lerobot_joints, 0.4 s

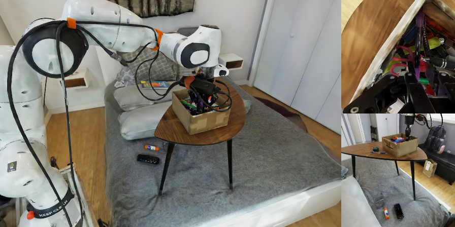R joints -6 16 -1 -97 2 114 -25, 640 -66 88, 0 0 -100, -33 94 0, 17. Camera 138 -533 552, 47 66 -58, 81 -58 -1
{"j1.pos": -5.7, "j2.pos": 15.7, "j3.pos": -0.6, "j4.pos": -97.2, "j5.pos": 1.6, "j6.pos": 114.3, "j7.pos": -25.2, "grip.pos": 21}

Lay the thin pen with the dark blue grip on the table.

{"j1.pos": -5.7, "j2.pos": 17.1, "j3.pos": -0.6, "j4.pos": -97.3, "j5.pos": 1.7, "j6.pos": 115.5, "j7.pos": -25.3, "grip.pos": 22}
